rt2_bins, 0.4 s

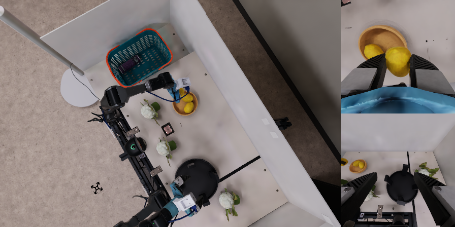R 204 -278 474, 78 3 -63, 2 -100 -2, 96. L 393 183 268, 17 -18 -97, 26 96 -13, 40. Camera 226 -17 1597, 6 9 -99, 86 -51 0

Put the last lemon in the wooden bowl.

0 128 128 128 128 128 128 0 125 111 118 130 133 126 177
